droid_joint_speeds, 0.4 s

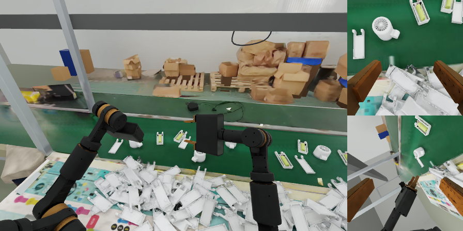R joints 138 -129 92 87 8 -80 -101, 586 -45 239, 59 73 -36, -51 -1 -86, 72. L joints -128 -105 123 -92 2 103 -21, 624 196 160, 49 -13 -86, -26 -97 -1, 56. Base. Camera 54 1 654, 84 1 -54, 1 -100 -1

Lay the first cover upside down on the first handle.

[0.00, 0.00, 0.00, 0.00, 0.00, 0.00, 0.00, 0.00, 0.00, 0.00, 0.00, 0.00, 0.00, 0.00, 0.00, 0.22, 0.045, 0.023, 0.024]
